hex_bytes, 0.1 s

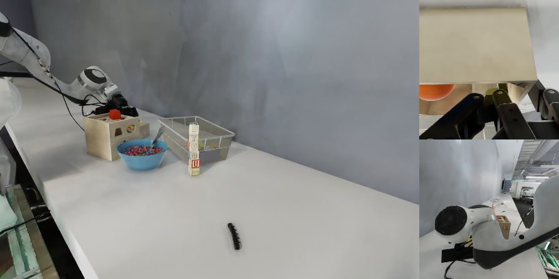R -352 308 1113, 68 70 -19, 28 0 96, 28. Camera 356, 2 32 95, 100 -6 0

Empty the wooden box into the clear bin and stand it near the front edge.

7FF7FA805800800800AE9
